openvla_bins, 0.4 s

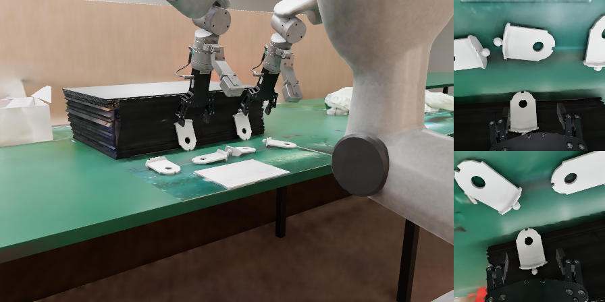R 88 -120 1159, -25 77 58, -88 7 -47, 70. L -84 -83 1035, -17 88 44, -77 16 -62, 70. Camera 276, 0 -97 -25

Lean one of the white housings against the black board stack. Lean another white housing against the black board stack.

120 133 106 103 177 142 254 110 136 101 110 131 113 253
